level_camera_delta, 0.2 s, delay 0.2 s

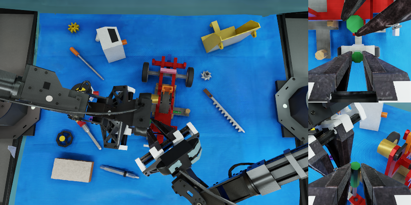R -4 514 67, -54 29 79, 83 0 56, 11. L -40 571 77, 49 87 -5, -11 1 -99, 12. Camera 657, 1 97 23, 100 -1 0

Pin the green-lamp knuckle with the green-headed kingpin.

R500508501501500498489 L500500500500500500488
